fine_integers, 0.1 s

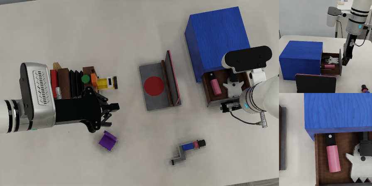R 325 -240 64, 13 0 -99, 5 -100 0, 16. L 332 55 211, 7 -84 -53, -100 -9 1, 0. Camera 168 24 921, 26 -4 -97, -14 -99 0
32486,-24032,6408,-31330,-727,-2054,1584,33191,5492,21125,16909,-15472,9279,0

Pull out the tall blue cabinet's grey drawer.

31465,-24191,6408,-31332,-759,-2046,0,33188,5491,21121,16907,-15486,9258,0
